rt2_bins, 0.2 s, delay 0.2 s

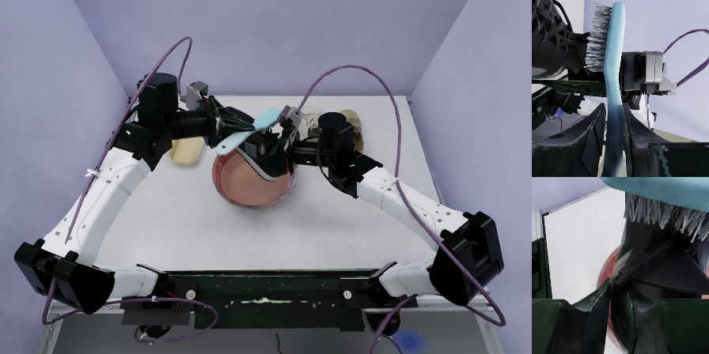R 290 15 251, 27 94 -21, 92 -32 -22, 11. L 295 50 362, 39 -87 -30, 16 -26 95, 16. Camera -111 12 849, 50 0 -86, 0 -100 0

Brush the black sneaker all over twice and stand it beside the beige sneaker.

0 128 128 128 128 128 128 255 128 128 128 128 128 128 255
